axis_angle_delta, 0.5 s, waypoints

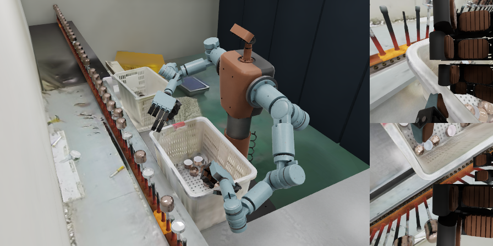R 456 -14 381, 20 -24 -95, -83 -55 -3, 91, tips -75 -59 118, -99 -161 117, -77 -177 113, -14 -82 62, 5 -92 53. L 361 421 285, 60 -4 -80, -3 -100 2, 5, tips -72 83 100, -71 112 107, -37 87 74, -12 82 61, 8 91 53. Camera 784 1241 1264, -28 -78 -56, -94 34 0

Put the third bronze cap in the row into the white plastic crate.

right position: 17.2 -16.6 4.6; rotation: 0.19 0.02 -0.98 25.9; gripper: 9.4; thumb: 0.0 0.0 0.0; index: 0.0 0.0 0.0; middle: 0.0 0.0 0.0; ring: 0.0 0.0 0.1; little: 0.0 0.0 0.0
left position: 0.0 0.0 0.0; gripper: 0.0; index: 0.0 0.0 0.0; middle: 0.0 0.0 0.0; ring: 0.0 0.0 0.0; little: 0.0 0.0 0.0
